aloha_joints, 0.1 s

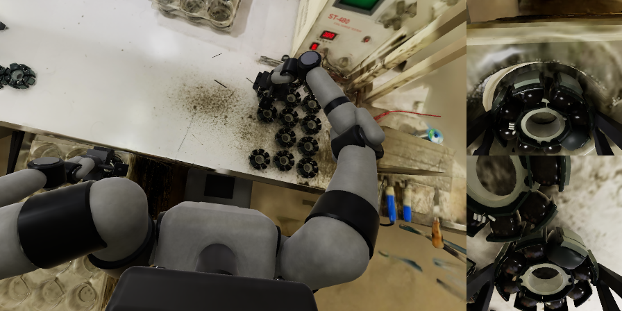R joints -54 28 -56 -64 -45 -48 -65, 542 -139 21, 0 -1 -100, 26 97 -1, 89. L joints -54 108 -101 -114 -19 -1 -27, 155 430 7, 0 1 -100, -100 3 0, 83. Torso joints 589. Base. Camera 152 15 742, 15 -6 -99, 13 -99 8
[-0.935, 1.892, -1.762, -1.983, -0.325, -0.013, -0.475, 0.92, -0.940, 0.481, -0.979, -1.126, -0.788, -0.830, -1.136, 0.99, 0.589, 0.000, 0.000, 0.000]

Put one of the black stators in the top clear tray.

[-0.923, 1.873, -1.763, -1.970, -0.321, -0.005, -0.463, 0.46, -0.940, 0.479, -0.979, -1.125, -0.788, -0.832, -1.136, 0.99, 0.589, 0.000, 0.000, 0.000]
